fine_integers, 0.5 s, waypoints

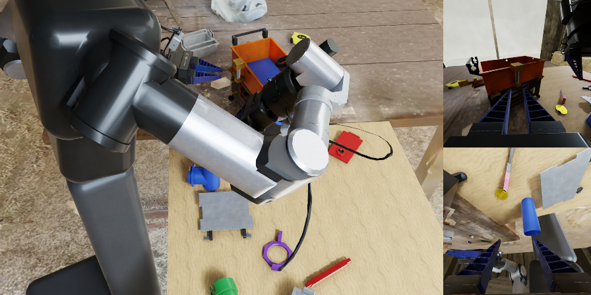R 256 -62 160, -41 40 -82, -70 -72 0, 73. L 337 157 164, 82 -57 -1, -57 -82 0, 28. Camera -108 -718 895, 32 61 -73, 89 -46 0
25585,-6247,15991,-25876,10499,8253,7313,33742,15666,16379,18859,-5853,18671,2816

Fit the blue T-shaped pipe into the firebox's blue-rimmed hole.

23978,-9145,14287,-27774,7974,7670,7350,33766,15661,16361,18857,-5866,18661,2794
